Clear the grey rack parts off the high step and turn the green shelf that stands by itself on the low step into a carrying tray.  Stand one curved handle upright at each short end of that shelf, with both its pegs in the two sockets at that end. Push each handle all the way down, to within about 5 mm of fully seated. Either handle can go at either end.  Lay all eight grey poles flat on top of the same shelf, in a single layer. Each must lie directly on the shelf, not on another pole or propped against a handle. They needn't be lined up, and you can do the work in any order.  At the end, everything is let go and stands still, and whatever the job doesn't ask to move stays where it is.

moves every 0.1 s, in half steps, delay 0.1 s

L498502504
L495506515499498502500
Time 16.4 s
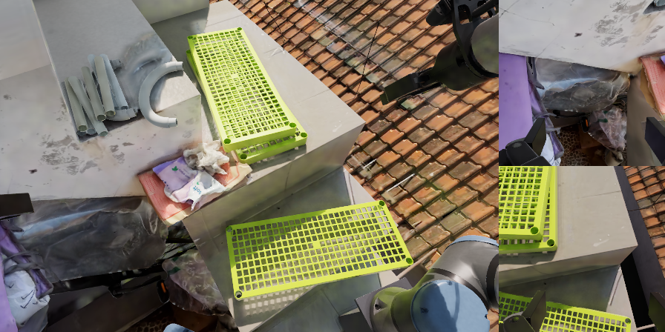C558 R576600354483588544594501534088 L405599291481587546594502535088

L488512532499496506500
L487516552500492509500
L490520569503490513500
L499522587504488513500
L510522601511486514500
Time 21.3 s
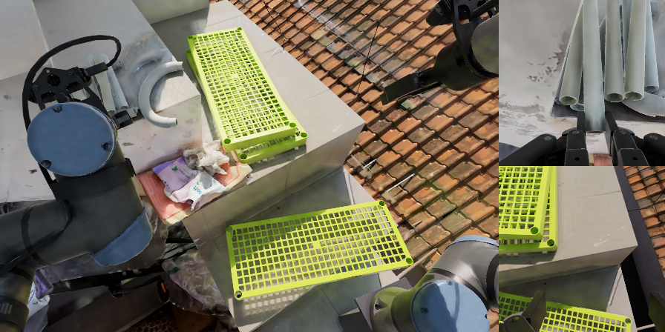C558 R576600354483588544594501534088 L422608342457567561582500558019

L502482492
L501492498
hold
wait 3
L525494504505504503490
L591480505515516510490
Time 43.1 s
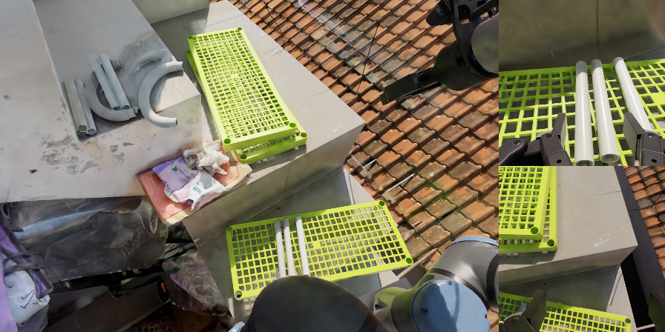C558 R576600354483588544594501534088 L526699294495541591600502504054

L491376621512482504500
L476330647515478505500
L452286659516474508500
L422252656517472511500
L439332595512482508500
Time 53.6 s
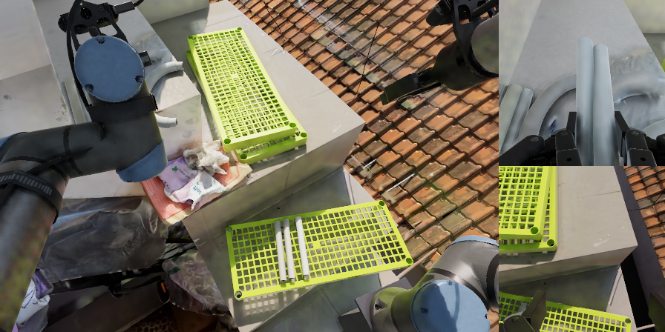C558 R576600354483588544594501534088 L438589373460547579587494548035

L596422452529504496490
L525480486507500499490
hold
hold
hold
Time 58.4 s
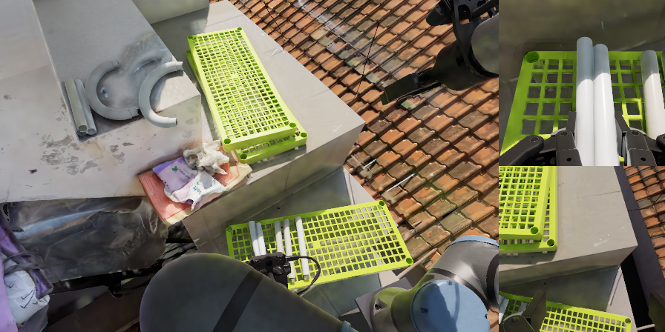C558 R576600354483588544594501534088 L507707304486569571598501518035

L500514500
L500508500500500500520
L500504500500500500520
L500500500500500500520
L500502500500500500512
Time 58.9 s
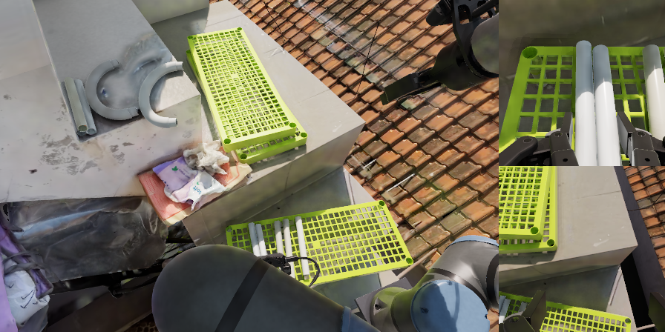C558 R576600354483588544594501534088 L507708304486569571598501518055

hold
hold
hold
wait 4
L500488500
L500476500
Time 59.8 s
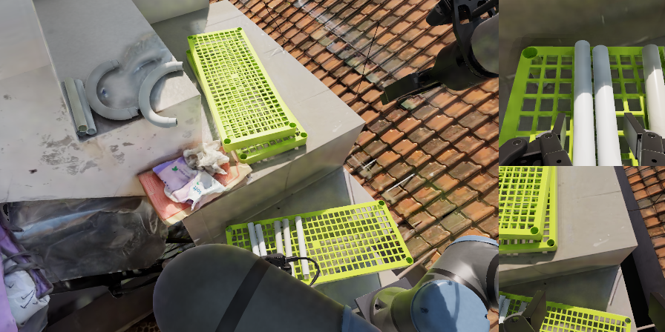C558 R576600354483588544594501534088 L507709304486570571598501518055

L500466500
L500466500
L500474500
L498486499
L499496497
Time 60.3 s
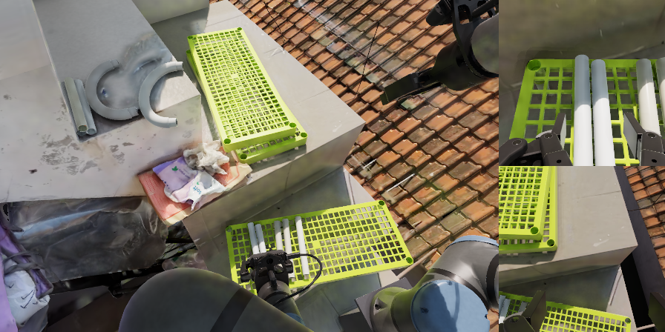C558 R576600354483588544594501534088 L507702304486569571598501518055

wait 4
R488496505500496500500
R453484517498486499500
R398470534498468499500
R342458548496452498500
R291456556497440496500
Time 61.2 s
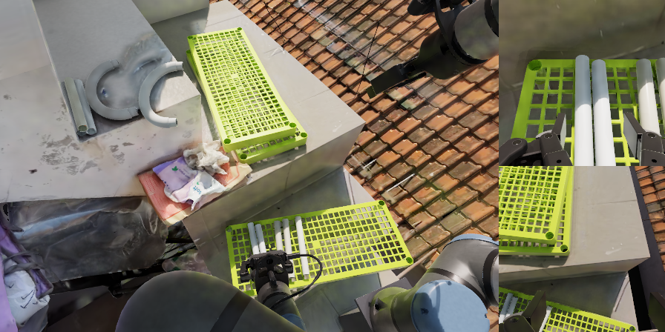C558 R561595359476589540587501549088 L507702304486569571598501518055

R249460555497430496500
R214474545498424499500
R191490529499418502500
R297500513501448503500
R293514497501448503500
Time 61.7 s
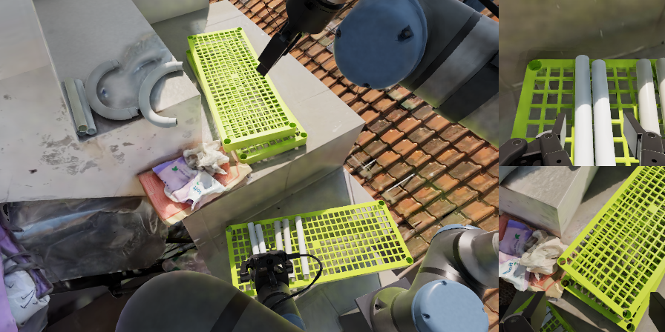C558 R500590368459589520546501589088 L507702304486569571598501518055

R272526482501442503500
R296524483501448503500
R318534471503454504500
R318542461502454505500
R276554444502442505500
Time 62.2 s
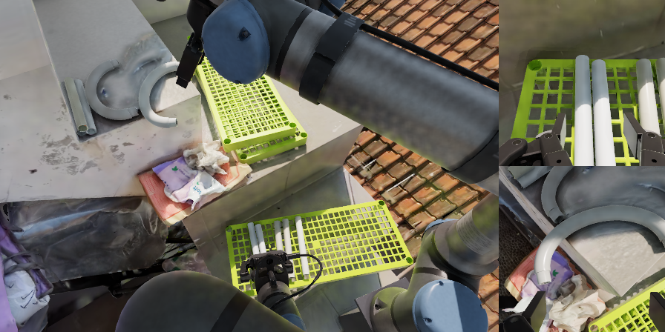C558 R456596363452588504510501600088 L507702304486569571598501518055

R333548450502456505500
R397534464501474503500
R454516484501490503500
R488504496
hold
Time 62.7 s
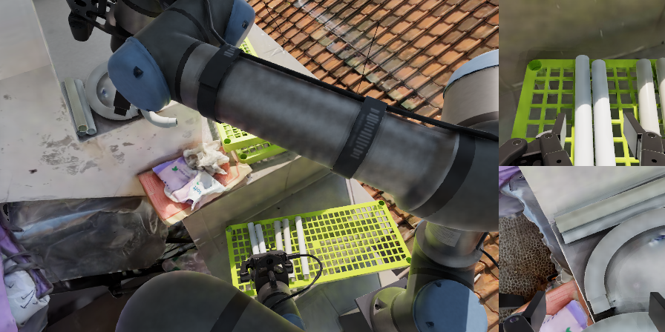C558 R433603356450586495490500599088 L507702304486569571598501518055

hold
hold
hold
R495510497500500500460
R490522497500500500460
R486530497500500500460
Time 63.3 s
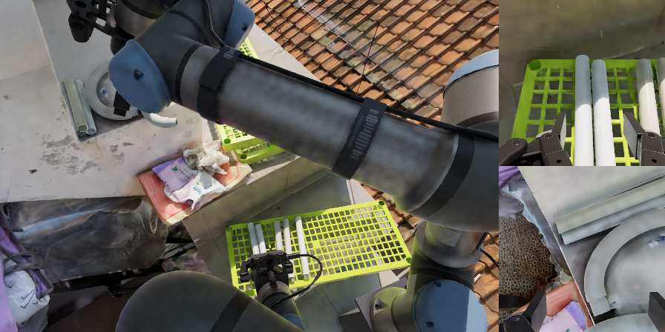C558 R433604356450586495490500599071 L507702304486569571598501518055

R489526499499500497474
R493516501499500497490
R496510500
R491512500
R489518499
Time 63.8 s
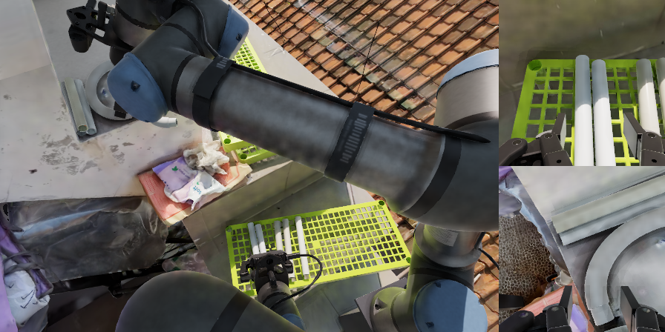C558 R431608355450587495490500599045 L507702304486569571598501518055

R489524499
R489522499
R491518500
R491516500
R494514499
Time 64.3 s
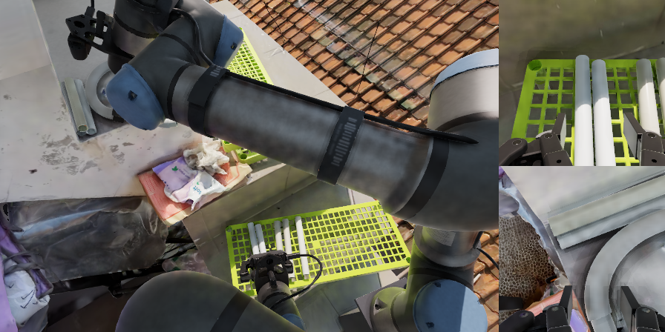C558 R429611355451587495490500599045 L507702304486569571598501518055

R494512499
R497510501500500500460
R497506501500500500460
R499506502500500500460
R500502500500500500473
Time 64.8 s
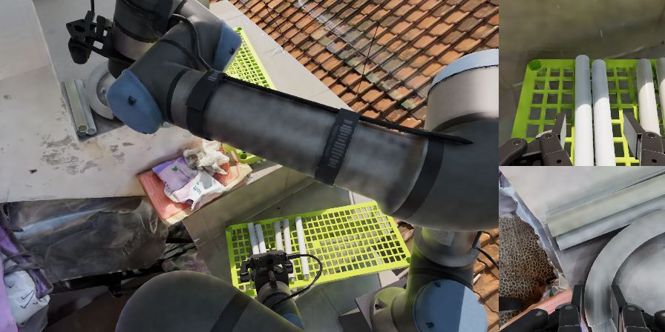C558 R428613355450587495490500599024 L507702304486569571598501518055

R500502500500500500476
R500502500500500500476
R500502500500500500476
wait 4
R504490497
R509480496
R510474494
R511466492
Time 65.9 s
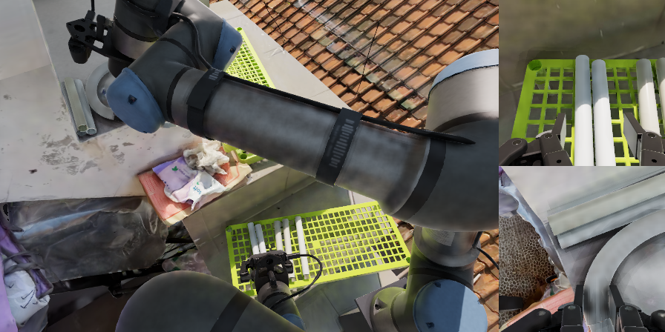C558 R429611355451587495490500599024 L507702304486569571598501518055

R511464492
R511466492
R506476496
R504486497
R500492500
